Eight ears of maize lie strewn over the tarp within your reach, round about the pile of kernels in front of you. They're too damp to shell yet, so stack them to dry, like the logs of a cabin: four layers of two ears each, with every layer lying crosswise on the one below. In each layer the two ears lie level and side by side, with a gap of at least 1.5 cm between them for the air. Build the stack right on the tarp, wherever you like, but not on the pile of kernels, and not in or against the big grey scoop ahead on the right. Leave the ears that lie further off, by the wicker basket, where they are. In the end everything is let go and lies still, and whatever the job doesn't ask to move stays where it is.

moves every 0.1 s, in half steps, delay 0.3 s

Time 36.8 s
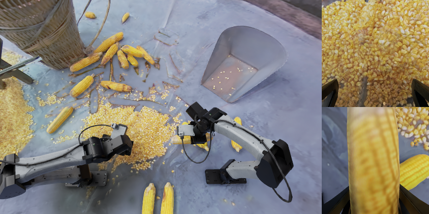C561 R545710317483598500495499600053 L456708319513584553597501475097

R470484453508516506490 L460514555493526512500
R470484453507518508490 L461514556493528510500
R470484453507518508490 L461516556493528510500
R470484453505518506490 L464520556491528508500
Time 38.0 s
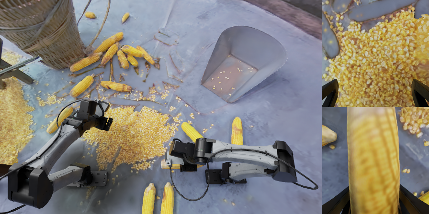C561 R533710288486599503498497600053 L428711349511586550593509465097

R443468456505518514490 L467490585504520498500
R444468454505518514490 L464492586504520498500
R444470454505516514490 L463492587504518498500
R446470452502516514490 L462494586505518496500
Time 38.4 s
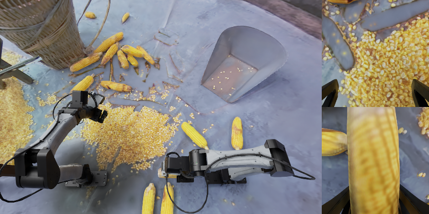C561 R529712278489599505500495600053 L420710361512586549591510460097

R446470452502516514490 L460494588505518496500
R445470450502516514490 L459496586505518496500
R446470448502514514490 L459498586502518497500
R446470448502514514490 L460502582501516496500
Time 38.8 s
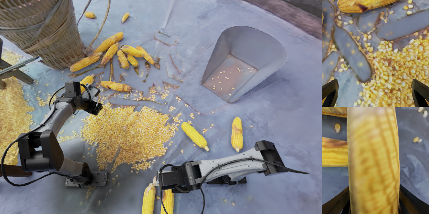C561 R524712269489599507503494600053 L412710372513586550589512456097

R449470448502514514490 L458504584502516497500
R449470448503514512490 L458504584502516497500
R449472448502514511490 L457506582502514497500
R448472446501512513490 L456506584504514495500
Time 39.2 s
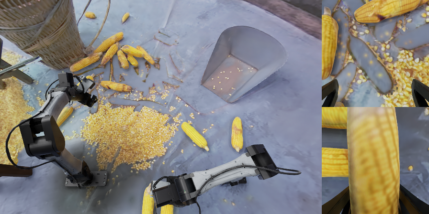C561 R518712259489599508505493600053 L403709384515585550587513453097

R448472446501512513490 L454508583504514495500
R449472445501510513490 L454512583504514495500
R449474448501510513490 L456514580502514494500
R454474454501510513490 L462516572502512494500
